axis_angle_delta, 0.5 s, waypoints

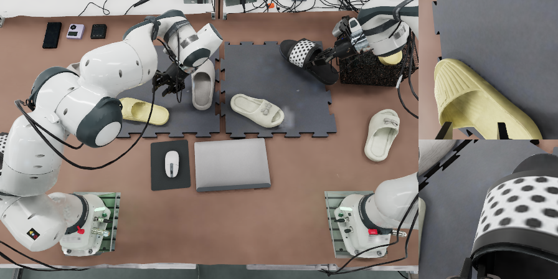R 595 -380 137, 2 70 -72, 75 -48 -45, 10. L 479 252 122, -24 67 -70, -2 -72 -69, 45. Camera -44 24 1036, 32 2 -95, 0 -100 -2

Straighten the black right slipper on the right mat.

right position: -1.8 -0.4 1.6; rotation: 0.07 0.05 -1.00 18.8; gripper: 0.0
left position: -4.2 6.6 -0.6; rotation: 0.99 0.12 0.03 18.1; gripper: 4.5
